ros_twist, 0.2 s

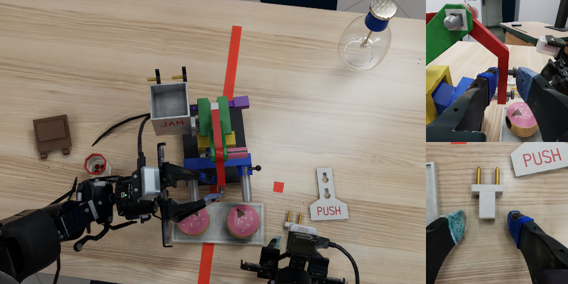R 190 -149 12, 70 -4 -72, -5 -100 0, 40. L 240 -8 143, 20 -97 12, -98 -21 0, 19. Camera 60 -25 895, 32 4 -95, 12 -99 0

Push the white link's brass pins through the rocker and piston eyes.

right_twist: {linear: {x: 0.006, y: 0.000, z: 0.003}, angular: {x: -0.02, y: 0.00, z: 0.01}}
right_gripper: {position: 0.002}
left_twist: {linear: {x: 0.000, y: 0.000, z: 0.000}, angular: {x: 0.00, y: 0.00, z: 0.00}}
left_gripper: {position: 0.003}
